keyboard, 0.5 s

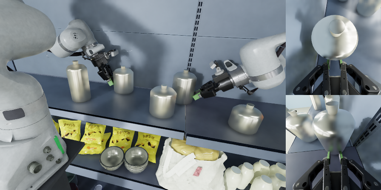R 274 333 659, -76 60 24, 31 2 95, 35. L -163 328 781, 49 87 -10, -10 -5 -99, 35. Camera 379, 1 46 89, 100 -3 0

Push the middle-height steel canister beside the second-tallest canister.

R> a70 f1 w21 e5 j3 x1 L> d46 s6 q5
